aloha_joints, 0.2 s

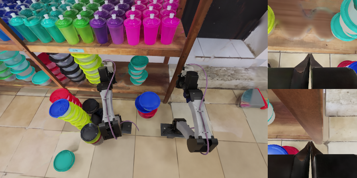R joints 4 49 59 -38 -1 6, 276 -202 466, 88 9 -47, 4 -99 -11, 0. L joints 16 56 58 -34 15 2, 299 272 444, 86 -3 -51, 3 -99 11, 0. Camera -256 54 1171, 53 6 -84, 7 -100 -3
[0.281, 0.979, 1.021, -0.602, 0.266, 0.042, 0.00, 0.074, 0.857, 1.022, -0.655, -0.024, 0.111, 0.00]

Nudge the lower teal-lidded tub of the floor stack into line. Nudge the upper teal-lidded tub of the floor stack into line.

[0.262, 0.974, 0.914, -0.440, 0.316, -0.066, 0.00, 0.288, 0.822, 0.912, -0.544, 0.188, 0.323, 0.00]
